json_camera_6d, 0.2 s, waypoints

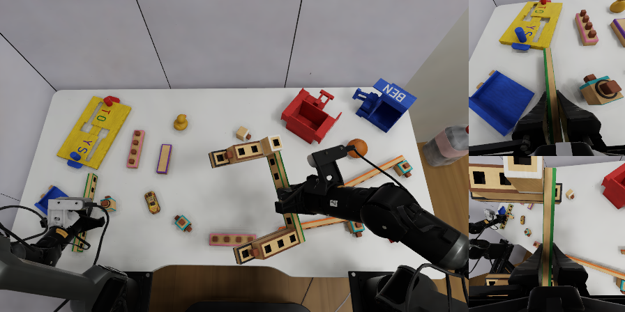R 108 76 633, -54 -1 84, 83 -17 53, 15. L -427 149 863, 3 -37 93, 100 -2 -4, 16. Camera 854, -4 -40 -92
{"right": {"position": [0.108, 0.076, 0.633], "rotation": [-0.132, -0.986, -0.102, 0.831, -0.166, 0.532], "gripper": 0.015}, "left": {"position": [-0.427, 0.149, 0.863], "rotation": [-0.037, -0.930, -0.367, 0.999, -0.023, -0.041], "gripper": 0.016}}

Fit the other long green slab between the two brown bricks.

{"right": {"position": [0.108, 0.076, 0.633], "rotation": [-0.133, -0.986, -0.102, 0.830, -0.167, 0.531], "gripper": 0.000}, "left": {"position": [-0.430, 0.147, 0.863], "rotation": [-0.023, -0.930, -0.366, 0.999, -0.012, -0.033], "gripper": 0.000}}
